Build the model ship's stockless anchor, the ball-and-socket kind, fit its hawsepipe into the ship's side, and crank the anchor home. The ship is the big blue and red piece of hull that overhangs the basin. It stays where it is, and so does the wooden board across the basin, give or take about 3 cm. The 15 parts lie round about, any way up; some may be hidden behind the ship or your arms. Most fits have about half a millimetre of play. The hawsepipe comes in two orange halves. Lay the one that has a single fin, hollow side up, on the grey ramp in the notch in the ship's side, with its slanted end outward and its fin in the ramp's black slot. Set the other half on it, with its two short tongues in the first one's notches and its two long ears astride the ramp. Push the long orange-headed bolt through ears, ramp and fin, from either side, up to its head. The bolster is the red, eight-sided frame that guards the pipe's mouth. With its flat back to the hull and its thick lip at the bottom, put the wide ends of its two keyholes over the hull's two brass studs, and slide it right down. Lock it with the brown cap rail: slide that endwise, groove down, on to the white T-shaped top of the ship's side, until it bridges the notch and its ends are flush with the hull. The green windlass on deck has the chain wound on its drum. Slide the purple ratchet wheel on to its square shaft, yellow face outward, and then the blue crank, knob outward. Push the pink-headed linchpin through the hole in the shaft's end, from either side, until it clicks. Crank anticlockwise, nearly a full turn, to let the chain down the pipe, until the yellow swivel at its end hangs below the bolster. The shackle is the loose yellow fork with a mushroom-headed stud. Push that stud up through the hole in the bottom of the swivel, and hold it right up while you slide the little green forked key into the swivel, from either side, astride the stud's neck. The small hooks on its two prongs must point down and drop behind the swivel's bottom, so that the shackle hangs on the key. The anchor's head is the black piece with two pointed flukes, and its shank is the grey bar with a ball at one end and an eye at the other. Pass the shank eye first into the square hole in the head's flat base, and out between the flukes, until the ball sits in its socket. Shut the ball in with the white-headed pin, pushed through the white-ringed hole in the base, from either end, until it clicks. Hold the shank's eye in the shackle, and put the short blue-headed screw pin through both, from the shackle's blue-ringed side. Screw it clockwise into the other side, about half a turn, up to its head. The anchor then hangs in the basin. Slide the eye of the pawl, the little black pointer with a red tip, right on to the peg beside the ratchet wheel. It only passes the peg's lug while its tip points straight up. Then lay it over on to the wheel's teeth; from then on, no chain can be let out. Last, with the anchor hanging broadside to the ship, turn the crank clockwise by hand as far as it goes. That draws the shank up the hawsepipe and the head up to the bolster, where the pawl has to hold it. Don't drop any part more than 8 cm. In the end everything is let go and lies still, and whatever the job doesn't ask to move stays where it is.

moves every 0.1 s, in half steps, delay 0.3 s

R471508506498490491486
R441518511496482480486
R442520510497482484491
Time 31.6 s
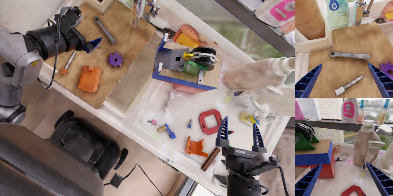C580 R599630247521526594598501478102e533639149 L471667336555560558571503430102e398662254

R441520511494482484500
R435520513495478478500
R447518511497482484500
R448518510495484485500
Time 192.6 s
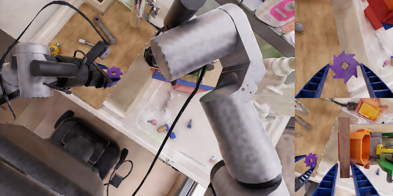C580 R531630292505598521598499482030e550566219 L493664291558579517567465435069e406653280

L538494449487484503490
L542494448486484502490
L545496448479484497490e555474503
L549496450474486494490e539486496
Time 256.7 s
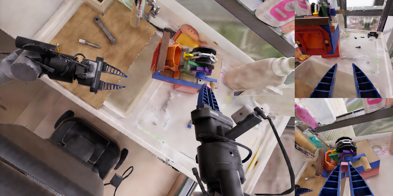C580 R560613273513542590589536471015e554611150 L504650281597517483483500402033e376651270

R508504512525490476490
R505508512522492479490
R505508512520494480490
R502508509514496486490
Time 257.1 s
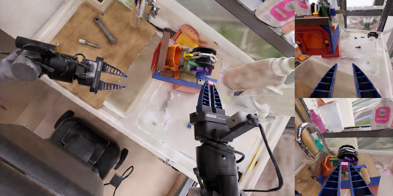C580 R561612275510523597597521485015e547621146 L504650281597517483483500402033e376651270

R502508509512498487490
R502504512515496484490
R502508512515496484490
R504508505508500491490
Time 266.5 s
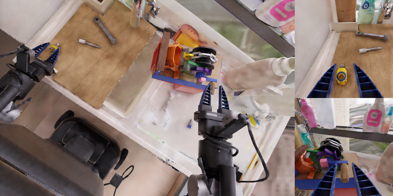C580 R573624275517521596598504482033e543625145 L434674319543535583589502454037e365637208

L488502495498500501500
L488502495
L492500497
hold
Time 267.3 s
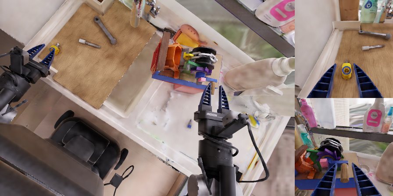C580 R573624275517521596598504482033e543625145 L430675317542535584589500455037e364633206

R500510503 L504518499
R500510503 L503520500500498497500
R501508502 L506514500
R501508502 L504512502
R501510502499502498500 L503512500
R501510502 L503512500
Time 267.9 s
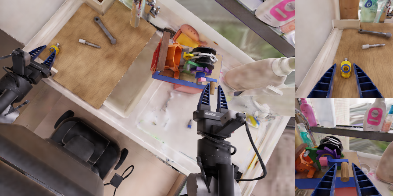C580 R573625275517522596598503482033e543625145 L430677317543534584589499455037e365634205

R497508503 L503514500
R498504501 L503508500
R501502502502500499467 L501504502500500497463
R501500502502500499467 L501500502502502499463
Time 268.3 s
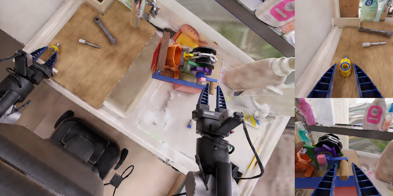C580 R573628276518522596598503481033e543627146 L431680317542534584589499455037e367636205

R500500500501500502480 L501502502500500500477
R500500500501500502484 L501502502500500500478
R500500500500500500484 L500500500500500500478
R500500500500500500484
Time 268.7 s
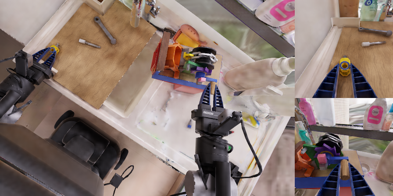C580 R573628276518522596598502481017e542627146 L431681317543533584589498455024e368636205

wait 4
R498486501 L500472500
R497472500 L500442500
R491462502 L503454500
R487462503 L502486499
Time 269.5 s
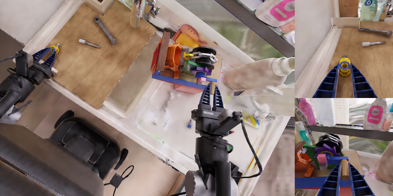C580 R573628276518522596598503481017e543627146 L431680317543533584589498455024e367636205

R483466504
R478468505
R474472506
R471474506
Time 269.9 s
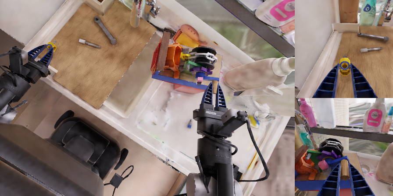C580 R572622276518522596598503481017e544626147 L431673317543533584589498455024e364633206

R467480507
R467484507
R464490507
R462494508 Le491498508
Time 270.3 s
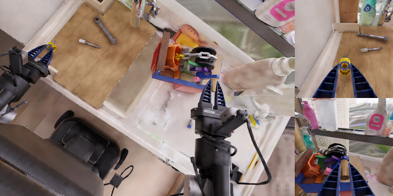C580 R568618277519522596598503480017e545626148 L431673317543533584589498455024e364633206

R462500508 Le489498509
R464506507
R465512506
R467514507
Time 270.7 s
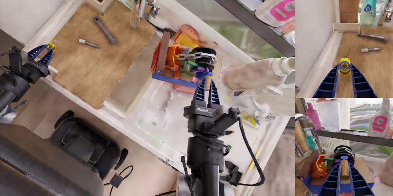C580 R562616278519521596598502481017e545628151 L431673317543533584589498455024e363633206

R471520506
R473522505
R479526503
R481528503
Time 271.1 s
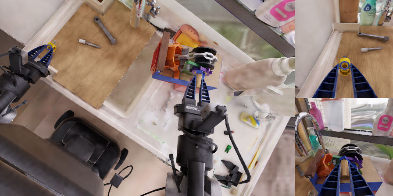C580 R555618280518521596598502481017e543632153 L431673317543533584589498455024e363633207

R486532502
R488534502
R494534500
R497534500
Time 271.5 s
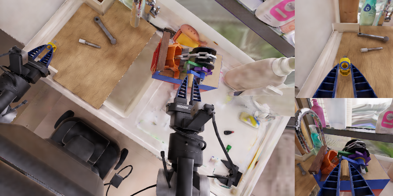C580 R551622280518521596598502481017e540636153 L431673317543533584589498455024e363633207

R503534497
R506536498
R513534497 Le491498508
R516532497 Le489498509
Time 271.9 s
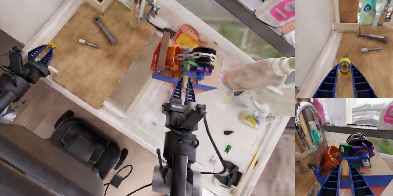C580 R550628281518521596598502482017e536638151 L431673317543533584589498455024e363633207

R520528496
R522526495
R526522494
R529520494
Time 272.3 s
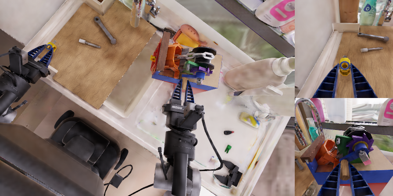C580 R552634280517521596598503482017e534638149 L431673317543533584589498455024e361633208

R532514494
R533510493
R535506491
R535502491
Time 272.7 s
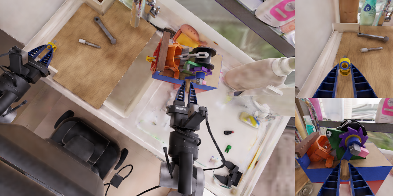C580 R557638279517521596598503482017e535635146 L431673317543533584589498455024e361632208

R535496491e513480494
R533492493e515480495
R533486493
R530484495
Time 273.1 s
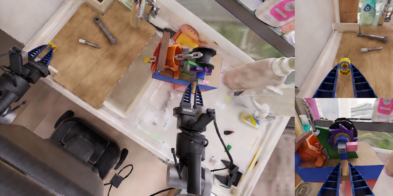C580 R562639278517521596598503482017e538631144 L431673317543533584589498455024e361632208

R520488496
R516488497
R513486497
R513486497
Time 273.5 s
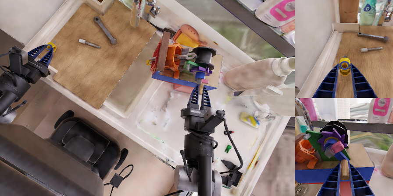C580 R568637277517522596598503482017e542626143 L431673317543533584589498455024e361632208

R512488498
R509490498 Le492498509
R507490499 Le492498509
R507492499
